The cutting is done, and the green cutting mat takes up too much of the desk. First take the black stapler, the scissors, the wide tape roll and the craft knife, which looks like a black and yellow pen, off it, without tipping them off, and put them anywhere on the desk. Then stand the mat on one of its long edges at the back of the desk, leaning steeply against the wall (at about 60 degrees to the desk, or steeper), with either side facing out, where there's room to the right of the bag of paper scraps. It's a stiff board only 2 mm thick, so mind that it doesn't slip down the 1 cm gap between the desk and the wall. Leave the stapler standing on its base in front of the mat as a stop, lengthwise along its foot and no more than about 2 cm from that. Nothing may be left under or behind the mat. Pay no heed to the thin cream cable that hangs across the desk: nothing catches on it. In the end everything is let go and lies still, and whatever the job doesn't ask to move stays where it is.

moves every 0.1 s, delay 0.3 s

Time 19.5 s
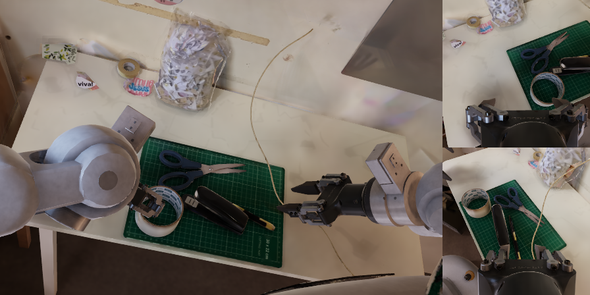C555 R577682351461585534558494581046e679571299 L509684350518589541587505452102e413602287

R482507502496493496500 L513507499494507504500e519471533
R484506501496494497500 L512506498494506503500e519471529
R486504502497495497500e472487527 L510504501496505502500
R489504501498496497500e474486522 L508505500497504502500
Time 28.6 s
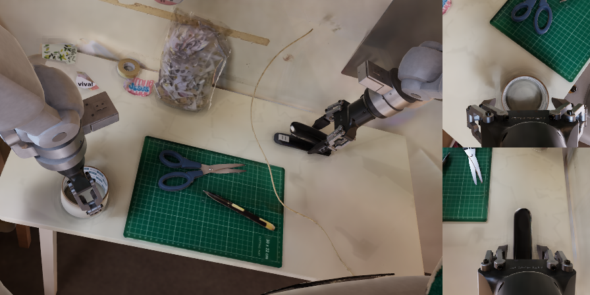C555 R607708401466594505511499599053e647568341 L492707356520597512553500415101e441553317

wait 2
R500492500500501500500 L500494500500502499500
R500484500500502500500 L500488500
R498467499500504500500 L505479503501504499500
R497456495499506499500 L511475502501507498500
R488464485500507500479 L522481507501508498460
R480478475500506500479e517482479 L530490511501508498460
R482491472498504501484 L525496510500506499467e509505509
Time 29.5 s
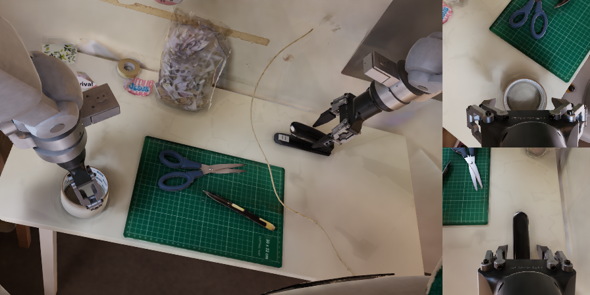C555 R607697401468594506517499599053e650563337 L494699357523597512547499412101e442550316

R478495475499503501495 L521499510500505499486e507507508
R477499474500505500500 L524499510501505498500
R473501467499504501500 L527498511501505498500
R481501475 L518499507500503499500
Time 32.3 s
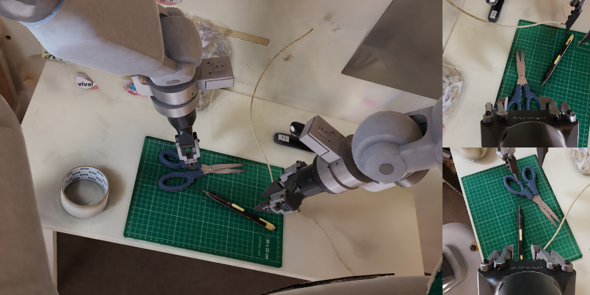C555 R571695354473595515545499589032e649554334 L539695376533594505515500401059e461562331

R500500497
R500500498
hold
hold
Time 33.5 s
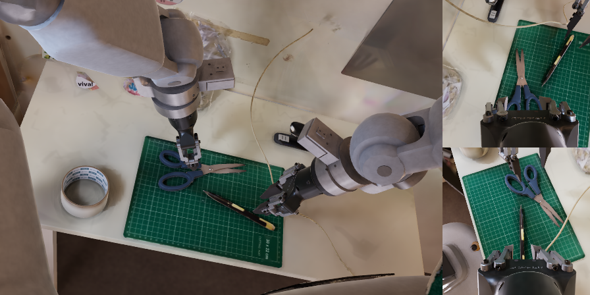C555 R570697353473595514545500589032e647556337 L540698376533594505515500401059e462565332

R493519506 L505519502e499524503
R495512504 L505510503
R497508503 L503506503
R499504503501500500467e502507500 L502503502500500500460
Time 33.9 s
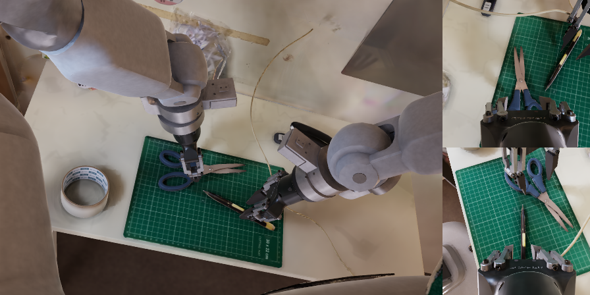C555 R566707355473595513543500590032e642562343 L543709376533594504515500401059e465573334

R499502503501500500467e503505499 L502501501500500499460
R499501502500500501478 L502500501500500499460
R499500502500500501492 L501500500500500500465
R500500502500500500492 L501500501500500500465
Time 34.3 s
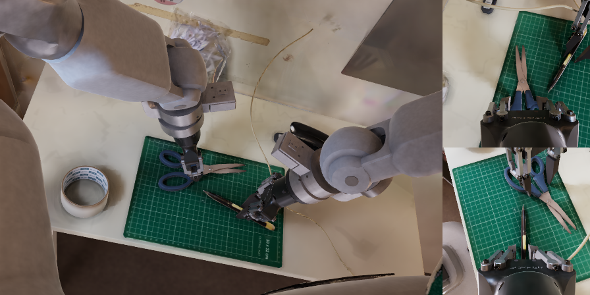C555 R566709356473595514543499590008e641565344 L544710377534594505515499401036e465576334

R500500502501500500492 L501500501501500500465
R500490502 L501489500
R499479501 L501479500
R499472500 L501472501
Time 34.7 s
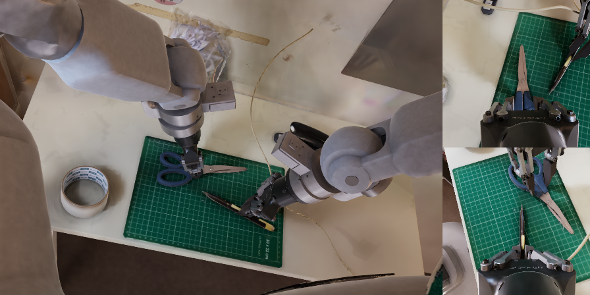C555 R566709356473595514543499590009e642564343 L544710377534594505515499401036e464575334

R499472499 L500473500
R499483499 L500483499
R500494499 L501494499
R501500498 L500500497
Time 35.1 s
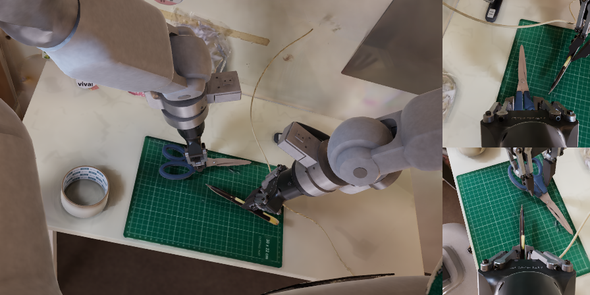C555 R566700356472595514543499590009e644560341 L544701377534594505515500401036e463571333

hold
hold
hold
hold
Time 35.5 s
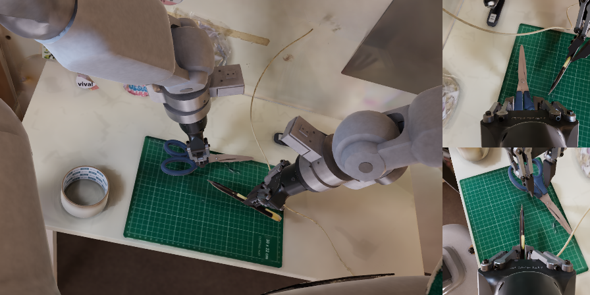C555 R565699356472595515543499590009e645558339 L544700377534594505515500401036e462569332

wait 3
R507500500 L494500504
R514500499 L487500508
R526501499 L475501515
R533501499 L469501519
R533501500 L468501519
R532501500 L469500519
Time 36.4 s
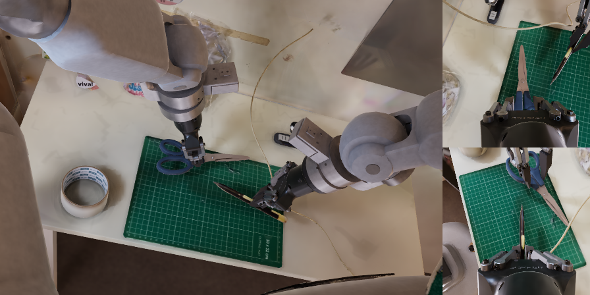C555 R571699356472595514542499591009e649557336 L540700379534594505515499401036e460569332

R534501500 L468500520
R538501501 L466501521e486507495
R538501502 L465501521e485509495
R538501502e522501473 L467502520
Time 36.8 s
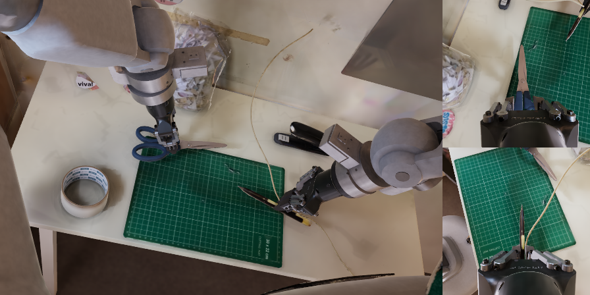C555 R584700355472595514542500591009e657555328 L527700385534594504515499401036e456569330

R538501502e522503472 L468501520
R538501502 L466502520
R538501503 L465502520
R538501502 L465502520
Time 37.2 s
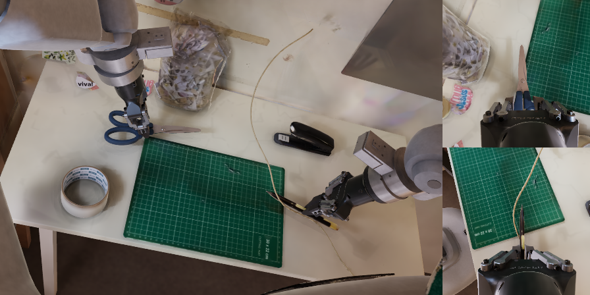C555 R599700355472595513542500591009e665554319 L514700392534594505515500401036e451571328

R535505503 L467506519
R529508503 L472508516e496516500
R524508502e508507491 L478509512e497516500
R517506502e507507492 L486505510
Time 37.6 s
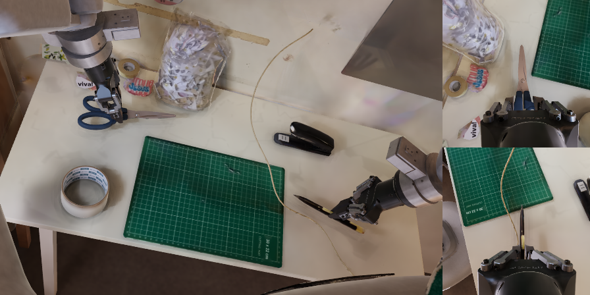C555 R613701355472595514542500591009e670554311 L501701399534594505515500401036e449574328

R510508502 L492507507
R505510502 L496510504
R503510502 L499511501
R503508503 L500508501
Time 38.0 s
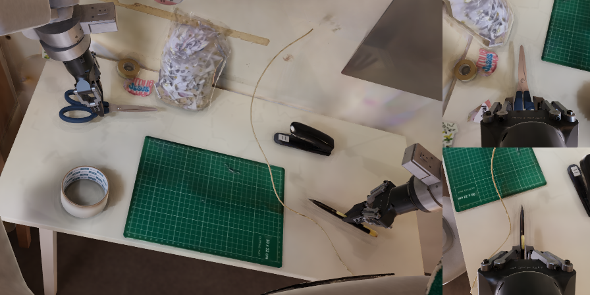C555 R619704355472595514543499590009e672556309 L494704402534594505516500401036e449578328

R503507503 L499507502
R502507502 L499507502
R502504502 L500505501
R501504503 L500505501
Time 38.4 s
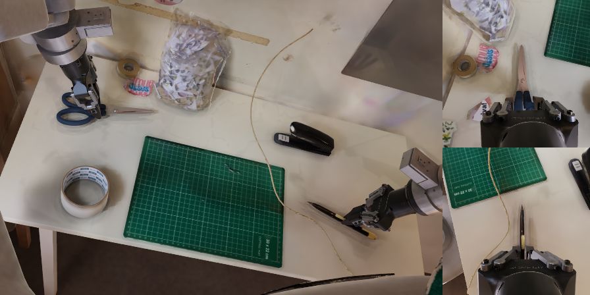C555 R620707355472595514543500590008e672559310 L493708402534594505516500401036e449581328

R501505503 L500506501
R501505502 L500505501
R501502502500501500523 L501502501500500501523
R501500503500500500523 L501501501500500501523
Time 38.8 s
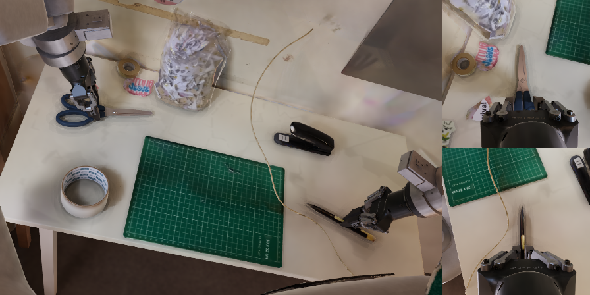C555 R620709355472595514543500590009e672560311 L493710402534594505516500401036e450582328

R501500503500500500519 L501501501500501500520
R501500502500500500506 L500500501500501500507
hold
hold
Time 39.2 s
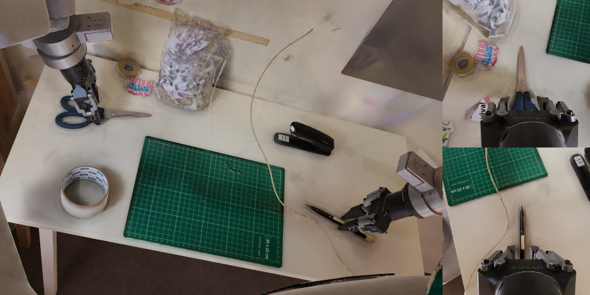C555 R620710355472595514543500590029e672560311 L493710402534594505516500401056e450583329

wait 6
R500494501503499500500 L500495500
R500488501505498500500 L500490500
R495477498510496500500 L504481499500502499500
R490468497515493500500 L507475497499504499500
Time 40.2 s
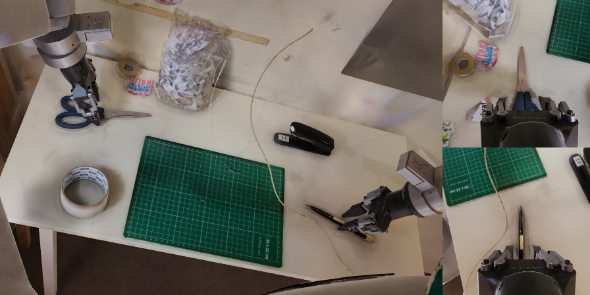C555 R621709356472595515543498590030e673559309 L493710402534594504515499401057e450582329

R479467491516493501506 L517481493499504499540
R474471489515493500506 L525490491499503499540
R478480489509495501500 L524497489499503498534
R477481489509495501500e499491491 L525498491500503498515
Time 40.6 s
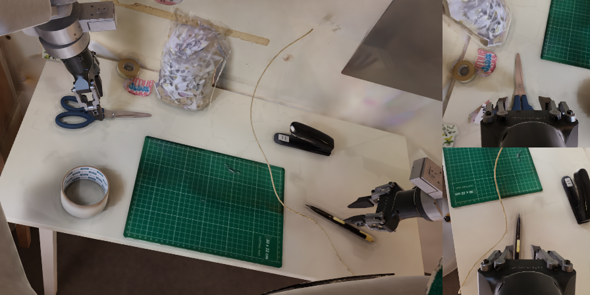C555 R618698357471590531535480591031e674553303 L496702402534594503511499401068e450578328

R476478492513494500500e500492491 L527498491500503499505
R476482489510495501500 L526498490499503499500
R475486486511494501500 L528498489499503499500e502505501
R472486485515493500500 L530498488499503499500e502506501
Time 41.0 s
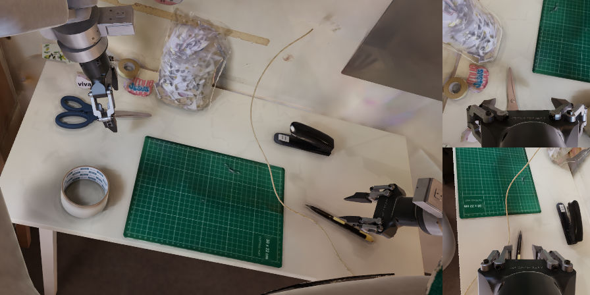C555 R609689354467584544528464589035e673548299 L506703397535594500507497400101e452577329

R477492483508496501500 L526499489499502498500
R478502479508496501500 L524500490499502499500
R476506479513494500500 L527500489499503499500
R478510475508496502500 L527499489499503498500
